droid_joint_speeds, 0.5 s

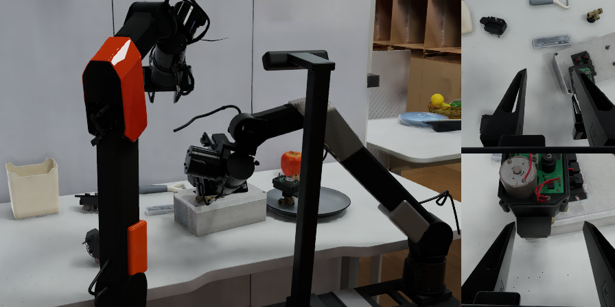R joints 78 135 -121 61 -56 72, 228 79 112, 85 -2 -53, -3 -100 -1, 62. L joints -48 91 -122 76 30 -25, 255 176 322, 75 -12 -65, -17 -99 -1, 43. Camera -902 494 528, 89 -36 -26, -38 -93 0

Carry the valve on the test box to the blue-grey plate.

[-0.09, -0.04, 0.21, -0.31, 0.03, -0.16, 0.33, 0.00, 0.00, 0.00, 0.00, 0.00, 0.00, 0.53]
